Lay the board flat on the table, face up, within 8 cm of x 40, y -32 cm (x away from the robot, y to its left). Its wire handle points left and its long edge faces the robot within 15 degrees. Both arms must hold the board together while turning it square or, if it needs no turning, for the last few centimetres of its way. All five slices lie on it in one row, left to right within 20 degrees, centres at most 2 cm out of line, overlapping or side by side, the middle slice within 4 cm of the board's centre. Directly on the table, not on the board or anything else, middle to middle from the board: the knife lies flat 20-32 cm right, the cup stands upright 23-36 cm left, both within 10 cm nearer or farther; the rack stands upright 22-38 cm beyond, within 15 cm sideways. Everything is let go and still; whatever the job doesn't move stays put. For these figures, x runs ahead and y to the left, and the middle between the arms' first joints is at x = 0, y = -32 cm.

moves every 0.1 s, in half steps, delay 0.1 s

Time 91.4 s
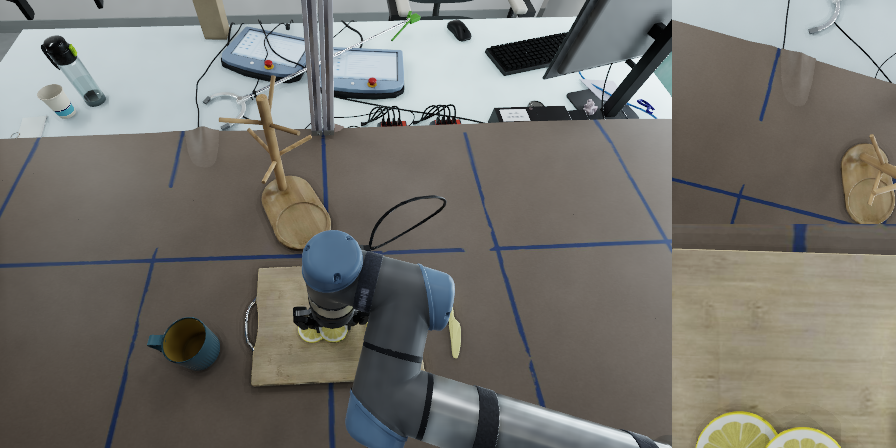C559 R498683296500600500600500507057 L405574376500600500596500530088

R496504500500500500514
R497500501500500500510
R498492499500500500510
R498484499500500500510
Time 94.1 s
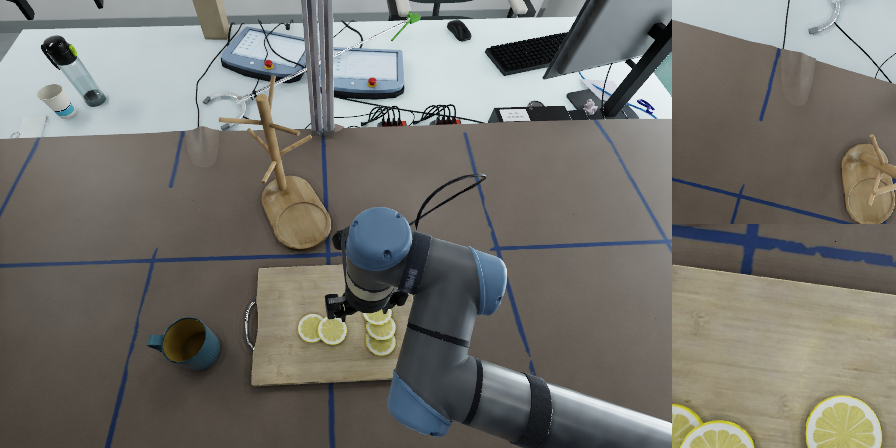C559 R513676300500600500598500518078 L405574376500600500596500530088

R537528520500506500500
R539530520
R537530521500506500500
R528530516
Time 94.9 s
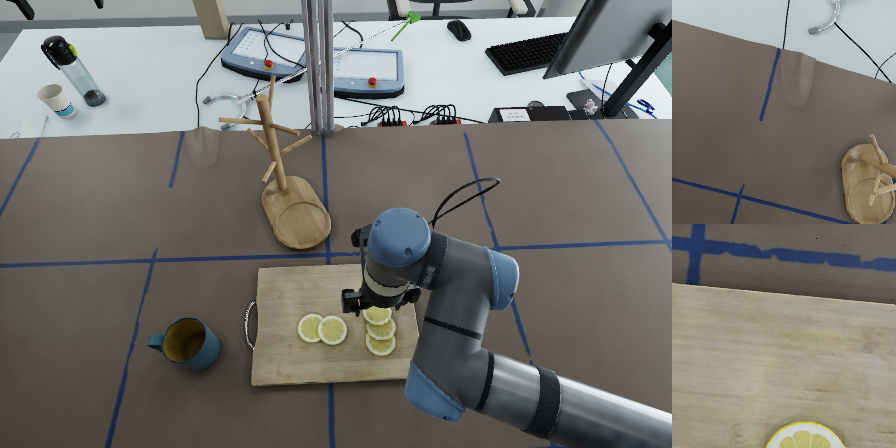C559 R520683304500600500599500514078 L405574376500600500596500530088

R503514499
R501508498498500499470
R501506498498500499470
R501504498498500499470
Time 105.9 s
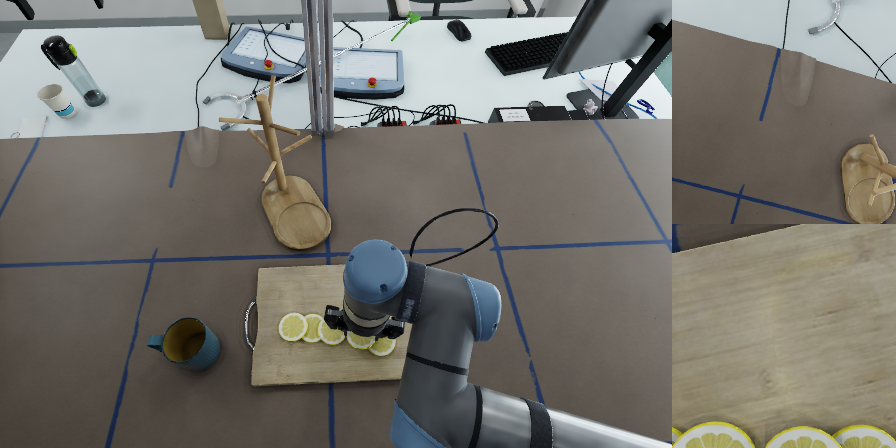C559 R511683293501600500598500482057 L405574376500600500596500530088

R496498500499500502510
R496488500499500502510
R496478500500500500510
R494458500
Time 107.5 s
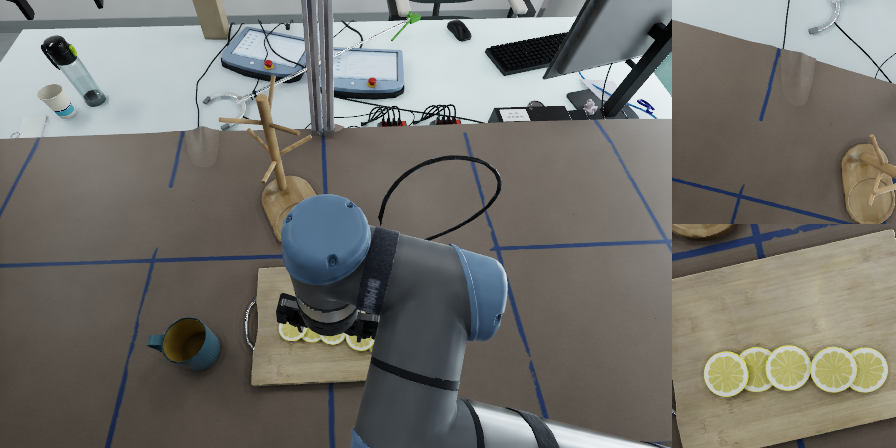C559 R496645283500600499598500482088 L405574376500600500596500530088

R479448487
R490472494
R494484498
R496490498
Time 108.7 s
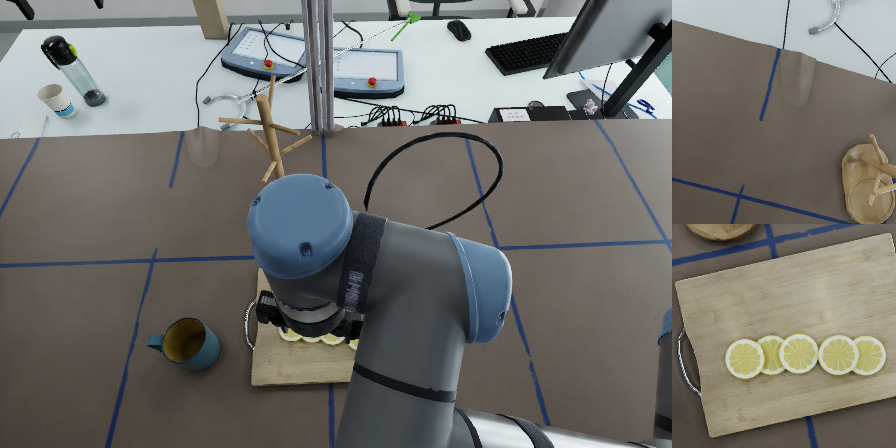C559 R492637281500600499598500482088 L405574376500600500596500530088

hold
hold
hold
hold
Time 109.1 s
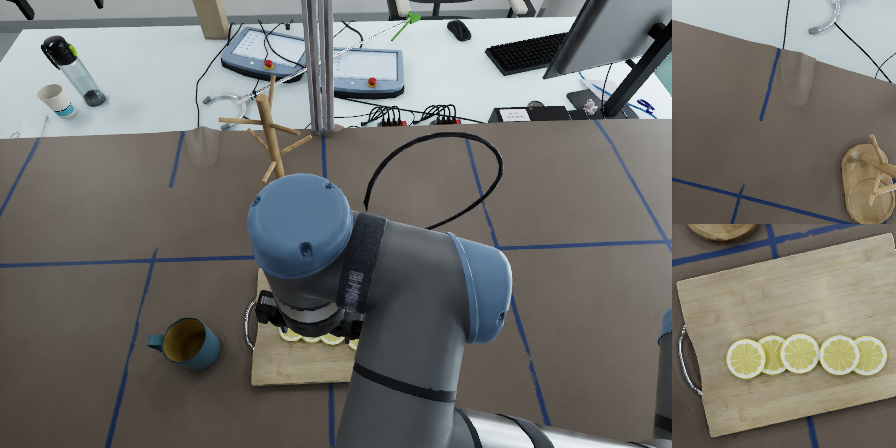C559 R492637281500600500598500482088 L405574376500600500596500530088

hold
hold
hold
hold
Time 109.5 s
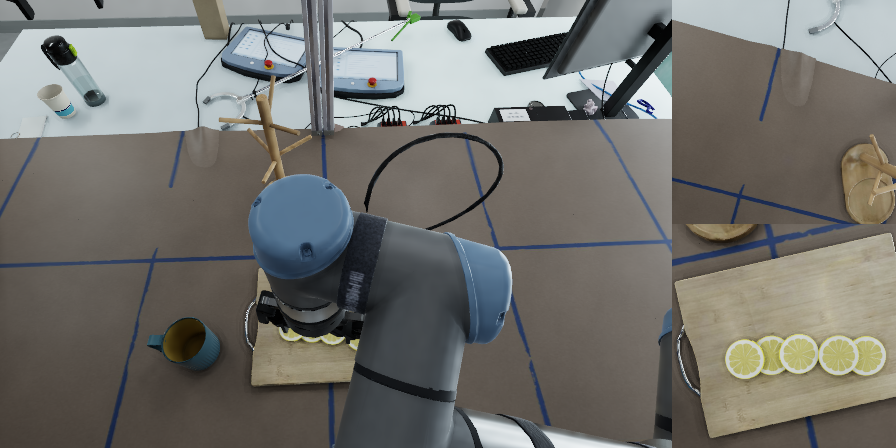C559 R492637281500600500598500482088 L405574376500600500596500530088

done
